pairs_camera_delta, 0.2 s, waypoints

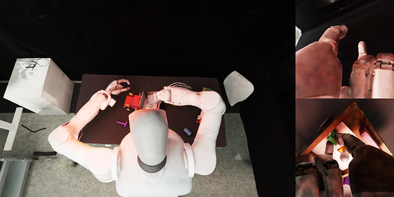R 41 26 1264, 6 13 99, 97 22 -9, 7, tips -46 -85 192, -45 -99 193, -28 -77 96, -8 -81 90, 9 -89 81. L -133 -86 1118, 99 0 15, -11 -71 70, 35, tips -54 71 196, -53 115 196, -29 79 95, -10 81 92, 9 88 82. Camera 1248, 0 -38 -92

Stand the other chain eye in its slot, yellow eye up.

R: rotation rx=-0.7 ry=-0.2 rz=-0.2 grip=-7 | L: position x=+0 y=+13 z=+5 rotation rx=+11.8 ry=-11.3 rz=+13.4 grip=+2 thumb thumb_x=+0 thumb_y=+1 thumb_z=+0 index index_x=+0 index_y=-1 index_z=+0
